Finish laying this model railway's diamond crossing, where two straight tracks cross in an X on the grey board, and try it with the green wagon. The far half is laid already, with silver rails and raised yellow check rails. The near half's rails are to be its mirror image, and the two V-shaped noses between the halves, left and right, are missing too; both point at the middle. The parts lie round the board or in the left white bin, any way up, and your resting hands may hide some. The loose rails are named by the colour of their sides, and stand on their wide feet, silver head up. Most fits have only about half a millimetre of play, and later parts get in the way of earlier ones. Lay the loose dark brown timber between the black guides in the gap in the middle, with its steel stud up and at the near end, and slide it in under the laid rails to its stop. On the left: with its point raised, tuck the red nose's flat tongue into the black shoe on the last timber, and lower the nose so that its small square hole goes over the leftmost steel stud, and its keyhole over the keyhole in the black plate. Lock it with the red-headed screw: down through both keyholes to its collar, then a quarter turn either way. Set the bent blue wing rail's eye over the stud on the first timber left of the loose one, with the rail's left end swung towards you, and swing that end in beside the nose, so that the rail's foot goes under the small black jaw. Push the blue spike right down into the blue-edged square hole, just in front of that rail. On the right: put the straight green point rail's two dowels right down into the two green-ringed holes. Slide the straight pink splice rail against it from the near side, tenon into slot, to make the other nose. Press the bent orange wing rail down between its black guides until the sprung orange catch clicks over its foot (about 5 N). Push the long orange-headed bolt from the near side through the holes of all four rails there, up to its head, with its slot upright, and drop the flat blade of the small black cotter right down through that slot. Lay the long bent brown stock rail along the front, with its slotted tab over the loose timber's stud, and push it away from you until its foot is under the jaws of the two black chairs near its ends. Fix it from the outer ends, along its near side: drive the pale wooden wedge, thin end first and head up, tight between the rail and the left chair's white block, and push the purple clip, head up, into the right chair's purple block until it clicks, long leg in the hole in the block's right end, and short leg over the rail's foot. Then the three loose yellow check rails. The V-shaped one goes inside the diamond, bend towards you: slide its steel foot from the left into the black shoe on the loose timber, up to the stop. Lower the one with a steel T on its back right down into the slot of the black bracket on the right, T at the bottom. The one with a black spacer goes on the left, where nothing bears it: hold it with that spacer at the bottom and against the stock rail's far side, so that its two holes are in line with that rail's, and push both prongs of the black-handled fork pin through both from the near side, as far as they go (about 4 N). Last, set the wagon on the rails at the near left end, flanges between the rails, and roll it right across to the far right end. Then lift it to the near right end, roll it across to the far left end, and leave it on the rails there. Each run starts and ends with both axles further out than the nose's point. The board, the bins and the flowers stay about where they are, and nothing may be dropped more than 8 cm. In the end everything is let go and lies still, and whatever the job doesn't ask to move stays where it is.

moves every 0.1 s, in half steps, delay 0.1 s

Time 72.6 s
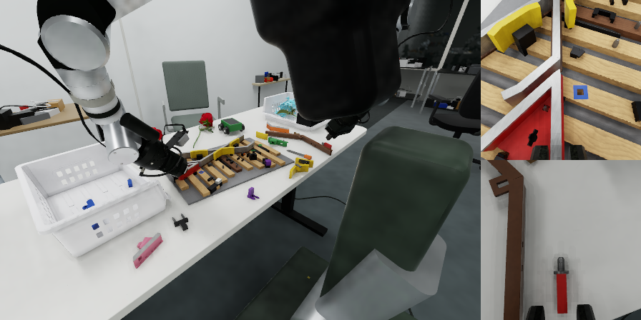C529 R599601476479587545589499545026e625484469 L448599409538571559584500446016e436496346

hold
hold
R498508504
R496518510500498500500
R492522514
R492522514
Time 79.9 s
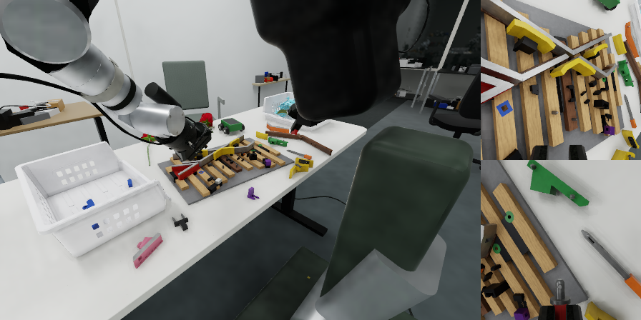C529 R552584458464592517593536502010e617484476 L467580411527565571568435533016e438492324

R470492487494506504491 L516488502498486486500
R468492487494506506491 L514490502496486486500
R478494491496504504491 L510494504498492492500
R480494490496502504491 L512494504498492492500
R474494489496504504491e500516492 L514492502498488490500
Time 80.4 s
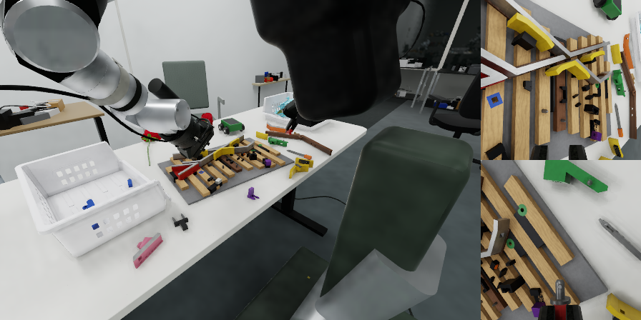C529 R546583455462591515592539496010e616487476 L469578412525565572559431542016e442494320

R470492487494506506491e500520490 L516488502498486488500
R472494485494506506491 L514490502496486488500
R482496490496504502491 L510492504498490492500
R478494489496504502491 L510492504498490492500
R472492489494504504491 L512492502498488490500
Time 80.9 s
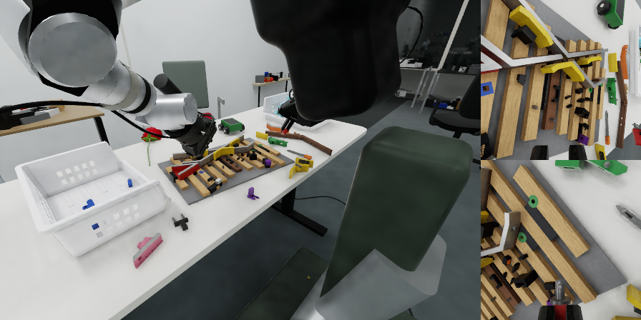C529 R540581453460591513591541491010e615491475 L472576412523565572548428550016e446497315

R468492487494504506491 L514490502498486488500
R470494489494506506491 L514492502496486488500
R478496491496504504491 L510494504498490492500
R478494493496504504491 L510492504500490492500
R476494491496504504491 L512492502498488490500
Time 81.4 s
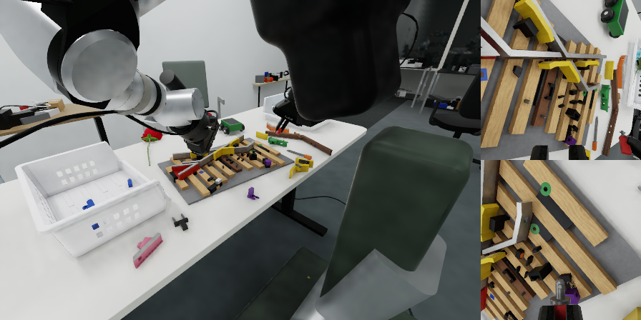C529 R534580450457590510589544485010e613494474 L474574413521565573536426556016e452500311

R472494489494506504491 L514490502496486488500
R470494487494506506491 L514490504498486488500
R478494493496504504491 L510492504500492492500
R480496492496504502491 L508494502498490492500
R474496491496504504491e496522486 L508492504496486490500
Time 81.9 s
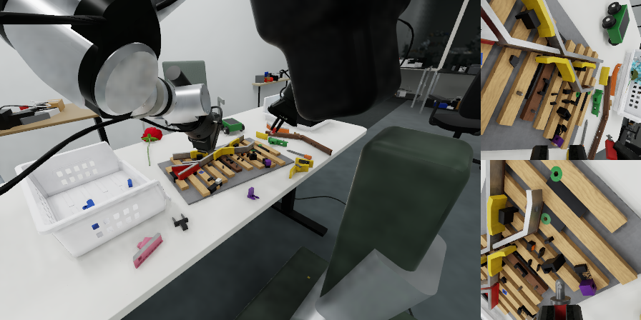C529 R529579447455589508587545480010e610498473 L477572413519566573524425562016e458503308

R470496489494506506491e496524484 L512492504498486488500
R474498487494508504491 L512492504498486488500
R482498490496504502491 L508494502498492492500
R480496490496504504491 L508492504498492492500
R476496491494506504491 L508494504498488490500
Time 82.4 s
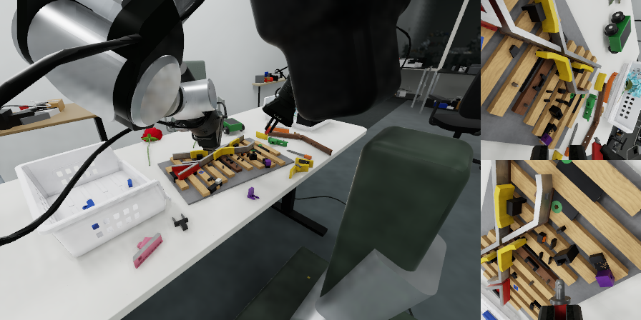C529 R523578444453588506584547474010e609502471 L479571414517567572511426566016e463507307

R472496489494506504491 L512492506498486488500
R470496491494506506491 L512494504496486488500
R478498493496504504491 L508494504498490494500
R480498492496504504491 L506494504500490492500e532514495
R476498491494506504491 L508494504498486490500
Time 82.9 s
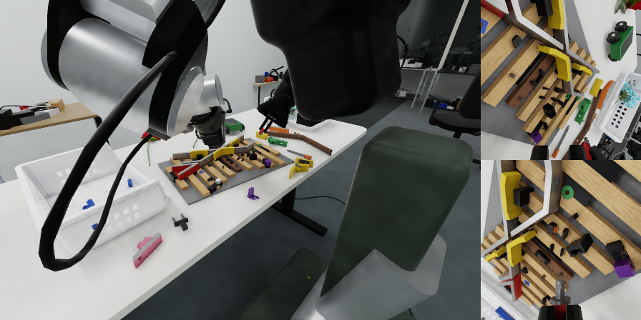C529 R517577442450586504581549469010e606506469 L481569414515568572498427569016e470510306

R472498489494506504491 L510494504496486488500
R470496487494506504491 L512492504498486488500
R478498493496504504491e496518484 L506494504500490492500
R478498493496504504491e498516482 L506496504498490492500
R478500489492508504491 L506496504496488490500
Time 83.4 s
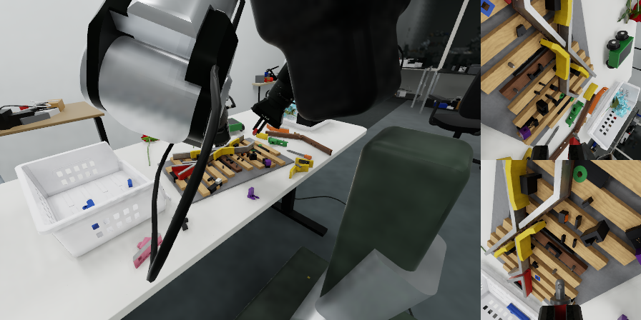C529 R511577439447585503578550463010e603510467 L483568415513569572484430570016e477513306

R474498487492508506491 L510494504498486488500
R474500487492506506491 L510494504498484488500
R472500487492506504491 L508494504496484488500
R472500487492508504491 L508494506496486488500
R472498489494508506491 L506496506498486490500
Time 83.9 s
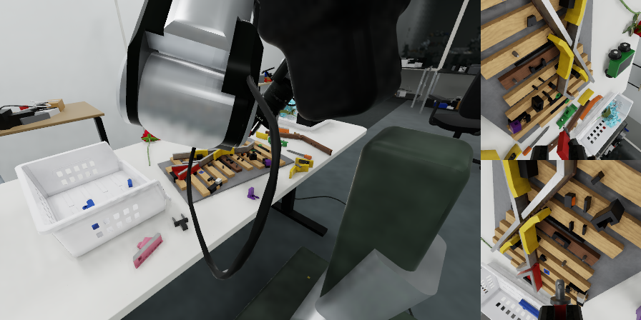C529 R505577436444583500574550455010e601514463 L485567416511570570468436570016e484516307

R476498491494506506491 L506496506498486490500
R484500492496504502491 L506498504498492492500
R486502494496504502491 L504498504498492492500
R484502492494504504491 L504498504498490492500
R484502494494504504491 L504496504500490492500
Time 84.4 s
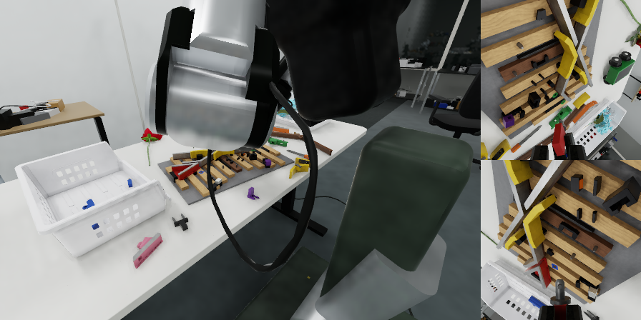C529 R500577433441581499570551450010e598517460 L487567417510572569457440568016e489518308

R486502494496506502491e498512480 L504498502498490492500
R486502494496506502491e498512480 L504500502498490494500
R488502492496504504491 L504498504500492494500
R490502496 L504498502498494494500
R492502496496502502491 L502500504498494496500
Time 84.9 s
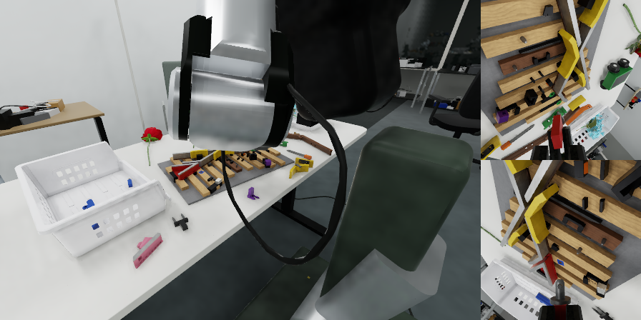C529 R497577432439579498567551446010e598520457 L488567417509572569449444565016e493519309

R492502496 L500502506
R492502498498504502491 L502504504500496496500
R490500498 L502504504500496496500
R492502496496504502491 L502502506500496496500
R492502498 L502502506498496496500
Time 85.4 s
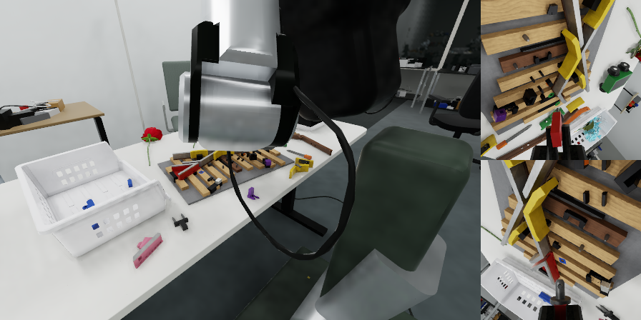C529 R495578431437578498565551443010e597521456 L488568418509573568445446564016e495520311

R492502498 L500502506498496496500
R492500496498502502491 L500502506500494496500
R492500496496504502491 L500502506e518504508
R492502498 L502504504500496498500
R492502498498502502491 L502504504500496496500
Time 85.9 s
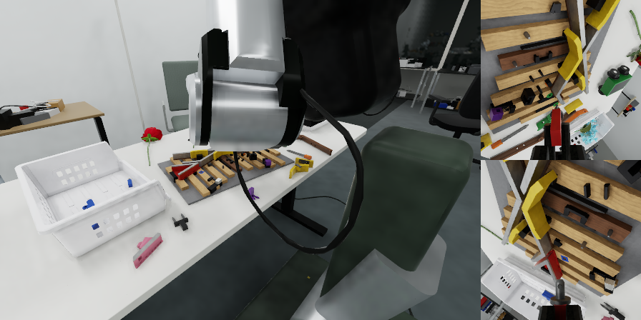C529 R493578430437577497563550441010e596521454 L489568419508573568441449563016e498522313

R492502498 L502504502498496496500
R494500500
hold
hold
hold
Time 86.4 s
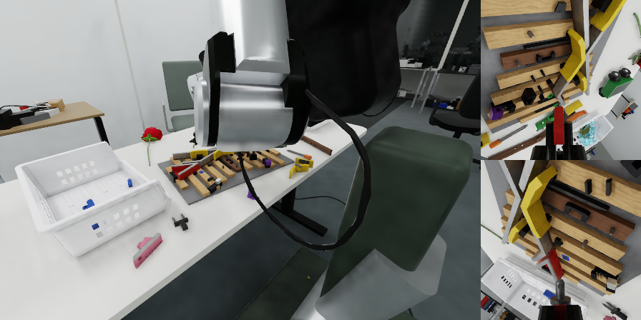C529 R492578430436577497562550440010e595522454 L489569420508574567439450562016e499522314

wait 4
L502506506
L502510512
L504510514
L504508512
L504508510
L504508510
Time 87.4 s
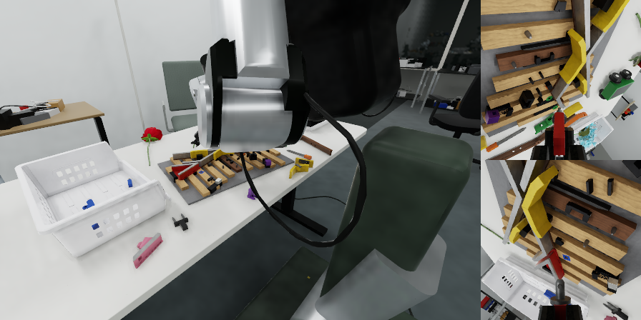C529 R492578430436577497562550440010e595522454 L489571422508574567439451562016e499523316

L504508510e484504506
L504508508498500500500e480504504
L502508506
L502506506
L502504504
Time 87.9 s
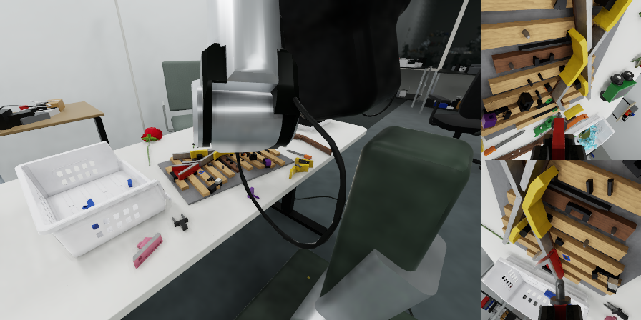C529 R492578430436577497562550440010e595522454 L490573424508574567439451562016e497524318

L502504504
L502506504
L502506506
L504506506e484500502
L504504506e482500500
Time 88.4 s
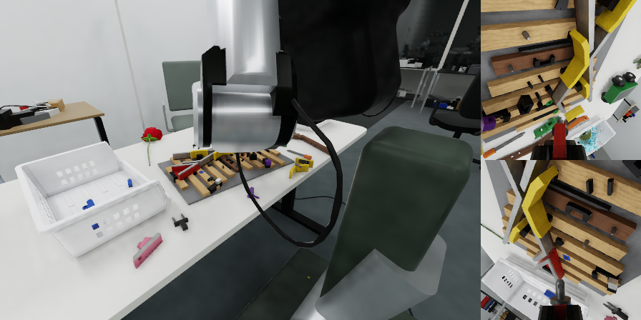C529 R492578430436577497562550440010e595522454 L490575425508574566438451562016e497525319

L502506504
L500506506
L500506506
L502504506
L504502502502500500484
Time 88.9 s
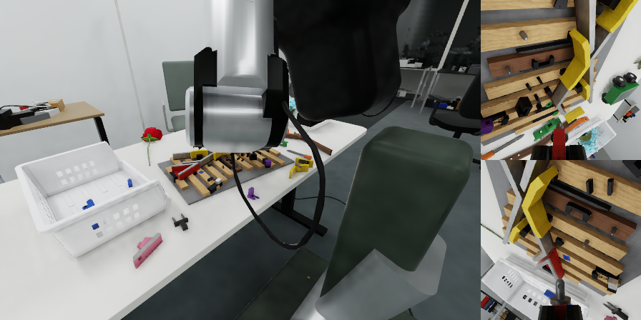C529 R492578430436577497562550440010e595522454 L490576426508574566439451562016e495525320

L502500500502500500484
L502500500500500500491
L502500500500502500491
L502500498500502500491
hold
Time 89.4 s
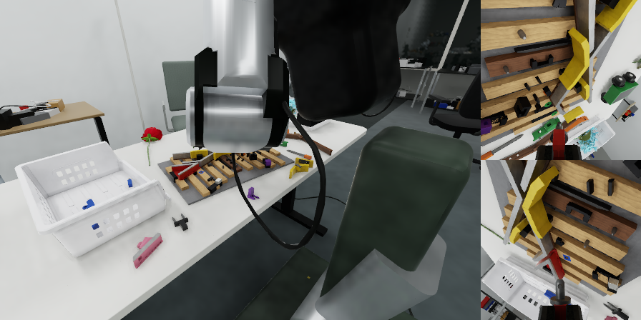C529 R492578430436577497562550440010e595522454 L490576427508574567439451562010e495525320

hold
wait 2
R500500500500502500514
R500500500500502500511
R508492500498500500507
R516482500
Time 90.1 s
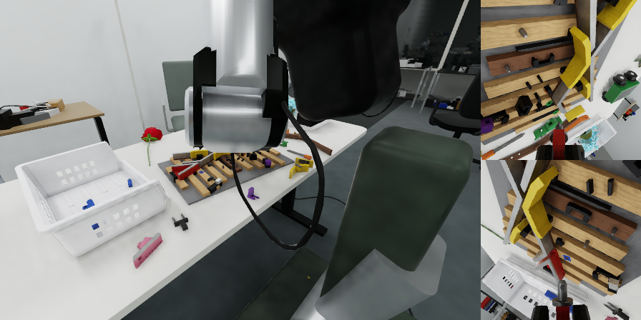C529 R492578430436577497562550439020e596522454 L490576427508574567439451562010e495525320

R522478503
R520480502
R520482502
R520480502
R520478502 Le486500500
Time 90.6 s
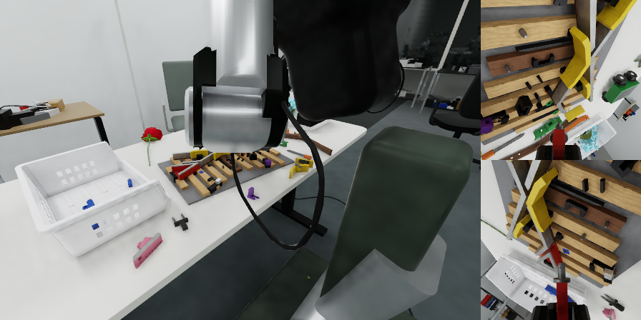C529 R497573430436576497562550439020e600520455 L490576427508574567439451562010e494525320

R518480502e522494493 Le486500500
R508490502504498502500e514496494 L490502500494500502491
R500500500508494504500 L478504497490500502491
R496502500508490506500 L472502499490500502491
R492502504514484508500 L472502497488500502491
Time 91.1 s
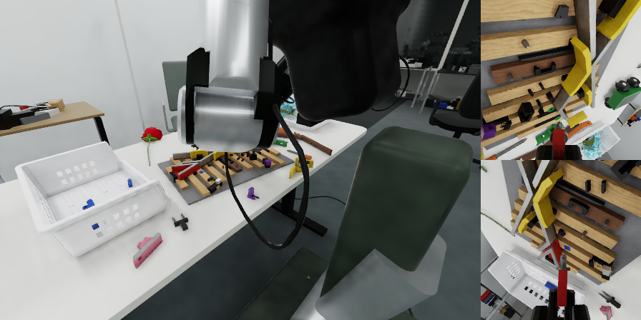C529 R499570430434575497563553443020e603518455 L488577426508577563440453565010e492526321

R488504508522476511500 L470502495488500500491
R492504506514484508500 L480500498
R494504508514486508500 L478502497494498502491
R486502506520478512500 L476504493490498502491
R492504504514484506500 L480502496494500502491
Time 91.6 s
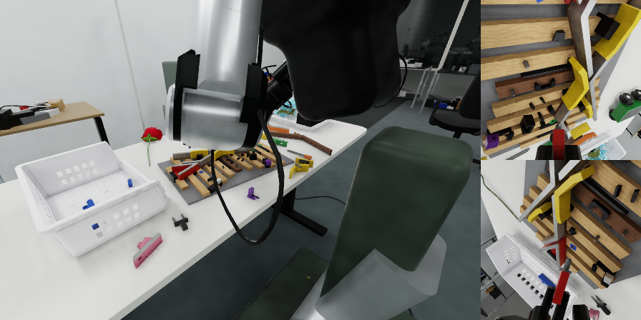C529 R496570431428569496565566463020e602516459 L482578424507582556440458568010e487526324

R492502506516484508500 L480502498494500500491
R488502504522476511500e500496508 L474504495490500500491
R494504506514486508500 L478502497494498502491
R492504506512488508500 L480502498494498502491
R490504504518480510500 L476504495490500500491
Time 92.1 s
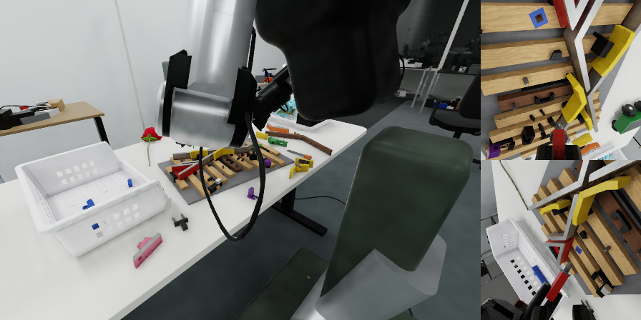C529 R493571432423564495564575484020e601515462 L477578423507586551441462571010e483526326

R494504506514484508500 L478500497494500502491
R492502506514484508500 L476500497494498502491
R490504506520478510500 L474502493490498502491
R492502506516484508500 L476500497492498502491
R492502506516484508500 L478500499494500500491
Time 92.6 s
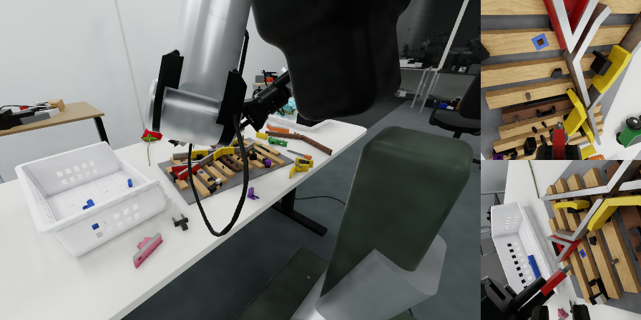C529 R491571433420559490558581506020e599513465 L472579422506589545441467574010e479526329

R490502504520478512500 L472504495490500500491
R492504506514484508500 L474502497492498502491
R492504504514484508500 L476500499494498502491
R488502504520478512500 L474502495490500502491
R494504506514484508500 L478502495492500502491
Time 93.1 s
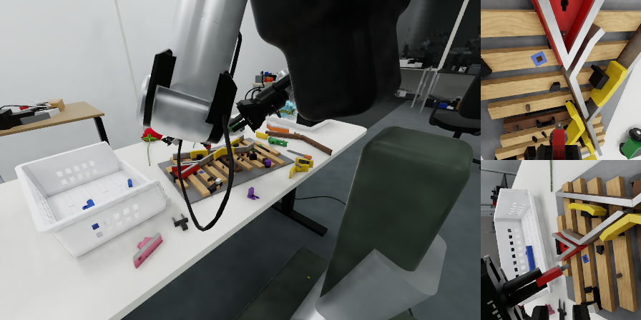C529 R488572434417553485548583527020e597512468 L467580421506592538442472576010e475526332

R494502506516484508500 L476502497494498502491
R490502504522478511500 L472504493490498502491
R492502504514486508500 L478500497494498502491
R492504506514484508500 L478500499494500502491
R490504504520476512500 L472504495490500502491
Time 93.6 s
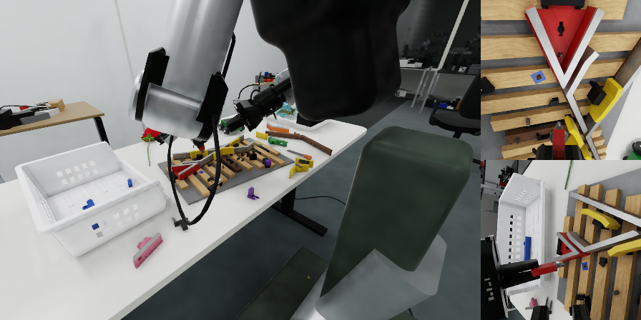C529 R486572435415549479535581546020e594511471 L462580420505594532442476578010e471525335

R492502506514486508500 L476502497492498502491
R492502504516484508500 L478502497492498502491
R490502502522476511500 L472504495490500502491
R486502508524474513500 L468504495490500504491
R486504506524474513500 L468504495488498504491e489498522
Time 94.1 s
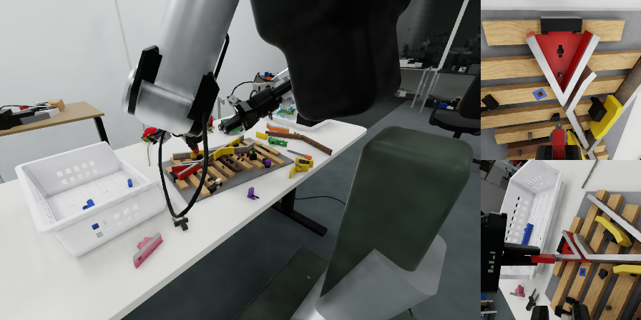C529 R484573436416545471517574565020e590510473 L456582418504597525443482580010e467524339

R486504504524474513500 L470506495488498502491e489498524
R484502502522472513500 L472504499490498502491
R484502504524474513500 L474506497488498502491
R484502506524474513500 L474506497488498502491
R486502502522472513500 L476508497488500502491
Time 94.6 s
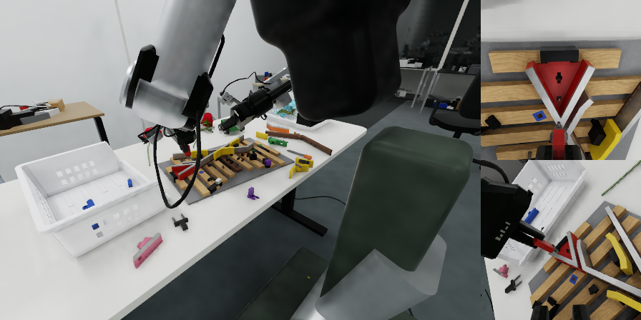C529 R481574438419542460490558581020e584509475 L450584417503599514443490581010e464523344

R484502506524474515500 L478510497488500502491
R482502506524474515500 L480510496488500502491
R484502504522474513500e462490513 L482510498490500502491
R488500502514486508500e472488513 L488506500494498502491
R488500502514486506500 L488506498494498504491e480488510
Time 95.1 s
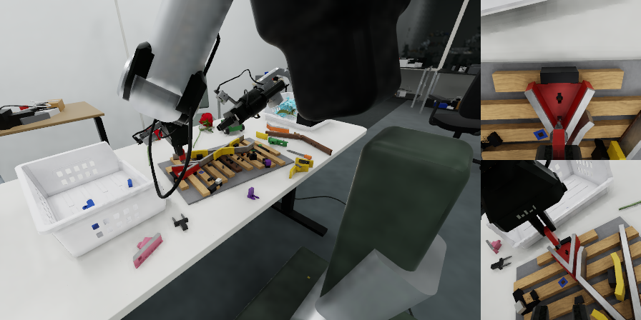C529 R478574439424542450465537586020e578508477 L446586416502600505444497582010e461522349

R490502504518480510500 L486508498492498504491e478486513
R490502502514484510500 L482506498494500504491
R490502500512486508500 L490506500
R490502500512486508500 L494510500
R490500502512486508500 L496512500
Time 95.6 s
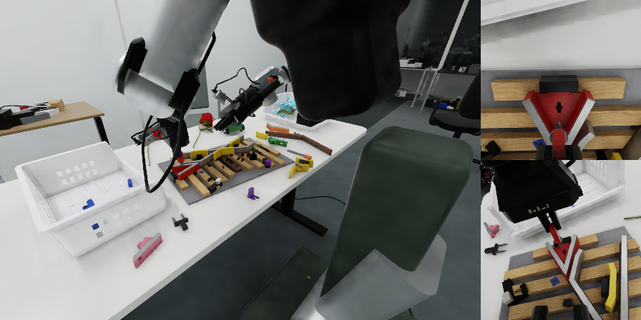C529 R476575440428543446451523584020e573507478 L444589415501600501444500583010e459520351

R492500500510488506500 L496510500
R492500500510488506500 L496508500
R494502500510488506500 L496508500
R494502500508490504500 L498508500
R494502498508492504500 L496508500
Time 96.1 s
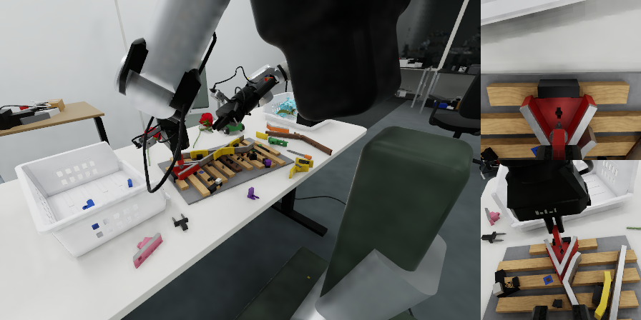C529 R474575441432545442441512580020e569507478 L444591415501600501444500583010e460521352

R494502498508490506500 L496508500
R496502498506492504500 L496506500
R494500500506492504500 L498506500
R494500500508490504500 L496508500
R494502500508490504500 L496508500
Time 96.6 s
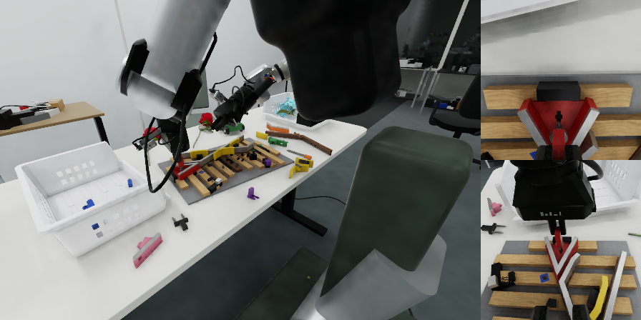C529 R473576441435546440435505575020e566507478 L444593415501600501444500583010e460521352

R494502500508490506500 L496508500
R494502500508490506500 L496506500
R494500500508492504500 L496506500
R496500498504496502500 L496504500
hold
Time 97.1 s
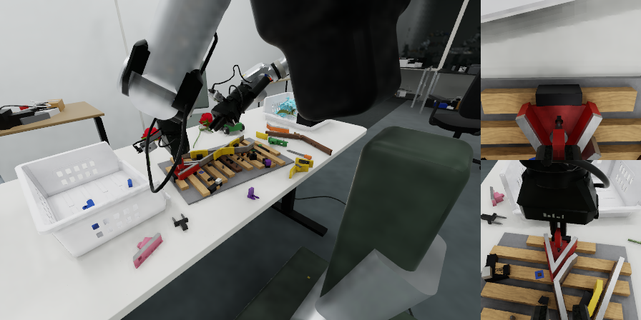C529 R471576442437548439429497570020e564506478 L444595415501600501444500583010e460521352

hold
hold
hold
hold
hold
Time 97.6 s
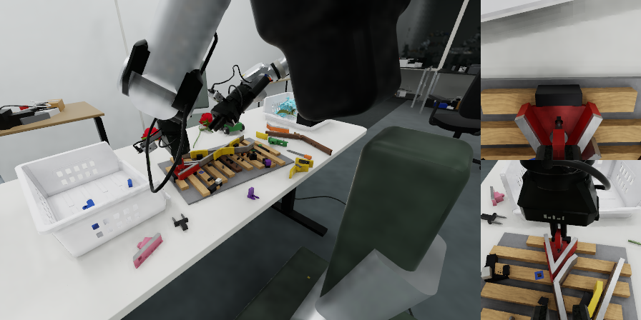C529 R471576442437548439429497570020e563506477 L444595415500600501443499582010e460521352

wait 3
L500502500
L502506500
L502506500
L504506502
L504506502
L502506502
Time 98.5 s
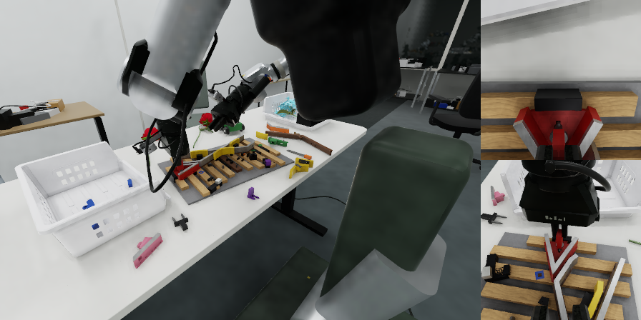C529 R471576441437548439429497570020e563506477 L443596415500600501443499582010e460521352

L502506502
L502506502
L502506502
L502506502
L502506502
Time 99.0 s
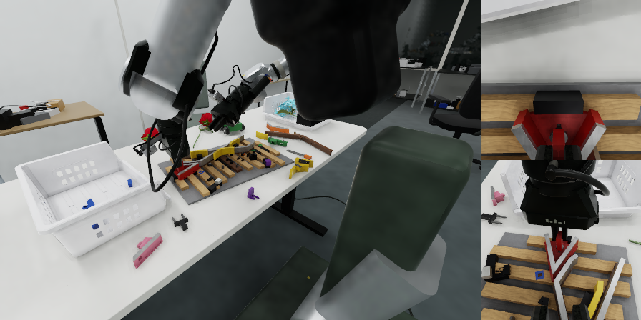C529 R471576441437548439429497570020e563506477 L443598415500600501443499582010e461521353

L502506502
L502506502
L502506502
L502506502
L502506502
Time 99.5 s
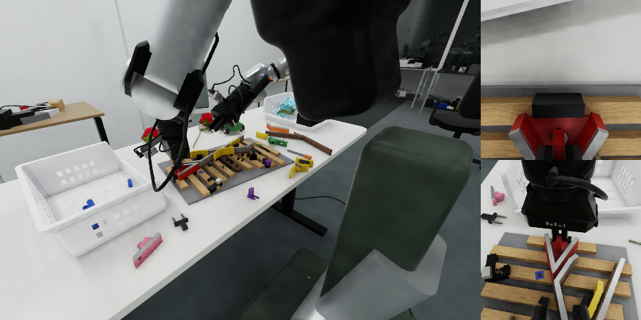C529 R471576441437548439429497570020e563506477 L443599415500600501443499582010e461521353

hold
hold
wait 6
L502500502500516500491
L500500502500534500491
L500500500500538500491
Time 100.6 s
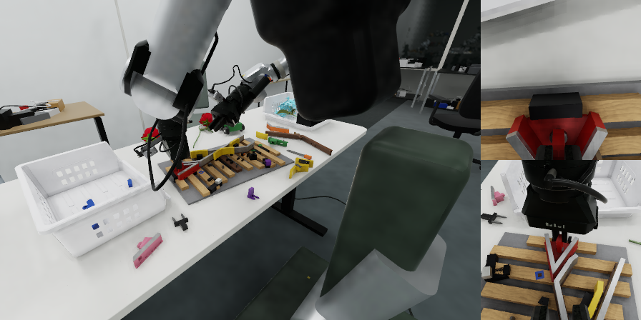C529 R471576441437548439429497570020e563506477 L443599415500600501451499587010e460521354

L498500500500536500491
L498500500500536500491
L500500502500538500491
L500500502500538500491
L500500502500536500491
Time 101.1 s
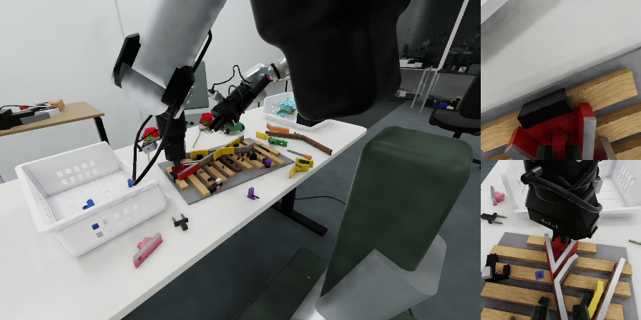C529 R471576441437548439429497570020e563506477 L443599416500600501484499599010e457519354

L500500502500536500491
L500500502500538500491
L500500502498538500491
L500500500498536500491
L500500502500536500491
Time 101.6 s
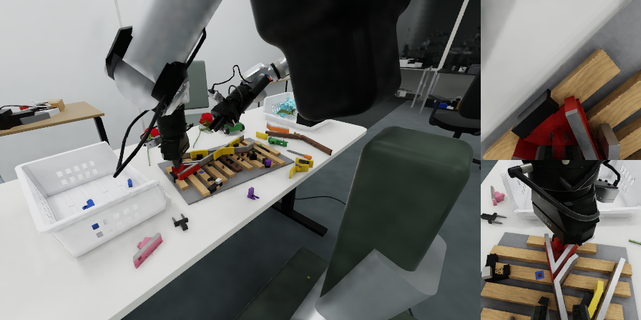C529 R471576441437548439429497570020e563506477 L444599416500600500520500598010e454517355

L500502502500538500491
L500500502500538500491
L500500502500536500491
L502500500500536500491
L502500500500538500491
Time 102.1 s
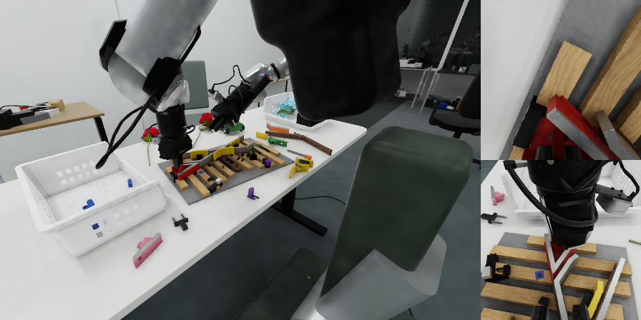C529 R471576441437548439429497570020e563506477 L444599417500600500552500585010e452515356

L502500500500538500491
L502500502500536500491
L502500502500536500491
L502500500500538500491
L500500500500522500491
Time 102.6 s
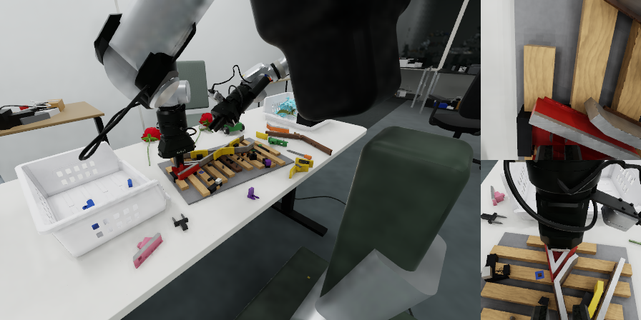C529 R471576441437548439429497570020e563506477 L444599417500600500579499561010e450513357

hold
hold
hold
L500502500500500500514
L500502500500500500507
hold
